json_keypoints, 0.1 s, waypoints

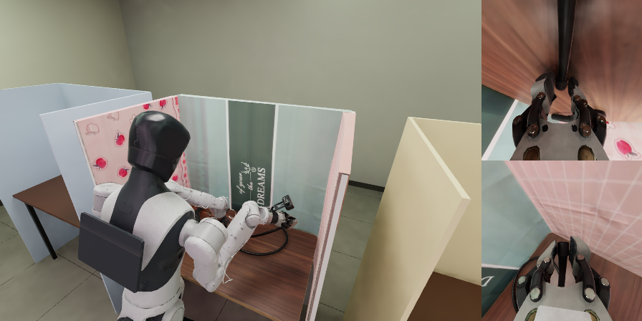R 461 -453 290, 58 -74 -34, -81 -55 -19, 23. L 493 7 14, 17 7 -98, -88 45 -12, 24. Camera -482 -602 1079, 81 39 -44, 43 -90 0
{"right": {"points": [391.5, -364.2, 331.7, 478.6, -440.9, 294.5, 444.0, -464.4, 286.3]}, "left": {"points": [472.8, -1.1, 132.0, 473.8, 16.7, 11.3, 512.4, -3.1, 16.6]}}

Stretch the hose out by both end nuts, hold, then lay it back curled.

{"right": {"points": [383.7, -359.9, 387.7, 465.6, -444.7, 363.6, 449.9, -456.2, 358.9]}, "left": {"points": [472.5, -1.2, 132.2, 484.2, 11.3, 13.0, 501.9, 2.3, 15.5]}}
